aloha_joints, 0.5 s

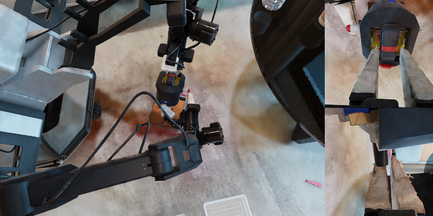R joints 21 137 -105 -20 59 -145, 404 19 195, 1 98 -18, 15 18 97, 4. L joints -46 101 -88 28 15 75, 331 59 331, -7 -32 -94, -97 23 0, 29. Camera 298 -308 987, 0 33 -94, 100 0 0
[-0.802, 1.765, -1.539, 0.483, 0.267, 1.311, 0.29, 0.360, 2.388, -1.825, -0.351, 1.025, -2.538, 0.03]

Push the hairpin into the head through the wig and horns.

[-0.802, 1.765, -1.539, 0.483, 0.267, 1.311, 0.27, 0.347, 2.400, -1.874, -0.321, 1.040, -2.545, 0.03]
